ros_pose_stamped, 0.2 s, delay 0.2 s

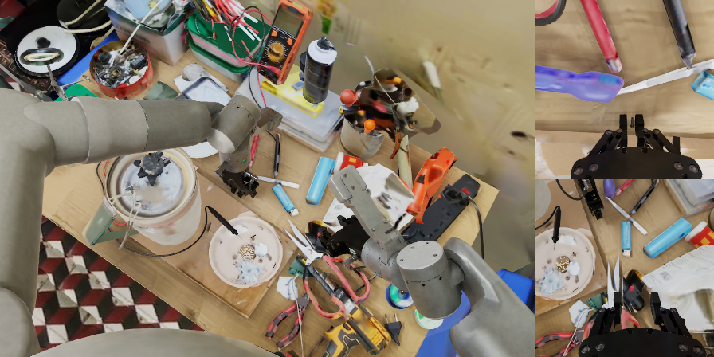R 415 59 140, 26 58 -77, 91 -42 0, 33. L 424 280 10, -4 0 -100, 1 -100 0, 9. Camera 126 11 937, 35 23 -91, 55 -84 0
right_pose: {position: {x: 0.4152, y: 0.0589, z: 0.1399}, orientation: {x: -0.793, y: -0.507, z: -0.284, w: 0.184}}
right_gripper: {position: 0.0334}
left_pose: {position: {x: 0.4243, y: 0.2802, z: 0.0097}, orientation: {x: -1.000, y: -0.006, z: 0.018, w: 0.001}}
left_gripper: {position: 0.0091}

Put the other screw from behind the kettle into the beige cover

right_pose: {position: {x: 0.4150, y: 0.0591, z: 0.1399}, orientation: {x: -0.793, y: -0.507, z: -0.284, w: 0.183}}
right_gripper: {position: 0.0326}
left_pose: {position: {x: 0.4227, y: 0.2790, z: 0.0120}, orientation: {x: -1.000, y: -0.005, z: 0.019, w: 0.001}}
left_gripper: {position: 0.0007}
